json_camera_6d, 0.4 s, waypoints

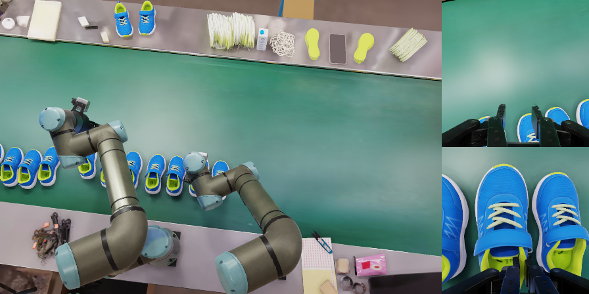R -74 154 1702, 6 33 94, 99 10 -10, 8. L -481 -82 1596, 13 1 99, 93 35 -12, 35. Camera 1714, 0 -32 -95
{"right": {"position": [-0.074, 0.154, 1.702], "rotation": [0.128, -0.940, 0.317, 0.990, 0.103, -0.096], "gripper": 0.008}, "left": {"position": [-0.481, -0.082, 1.596], "rotation": [0.347, -0.937, -0.038, 0.929, 0.349, -0.120], "gripper": 0.035}}

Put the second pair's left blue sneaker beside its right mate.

{"right": {"position": [-0.073, 0.160, 1.721], "rotation": [0.129, -0.939, 0.319, 0.990, 0.102, -0.098], "gripper": 0.000}, "left": {"position": [-0.482, -0.082, 1.596], "rotation": [0.347, -0.937, -0.038, 0.930, 0.349, -0.119], "gripper": 0.036}}
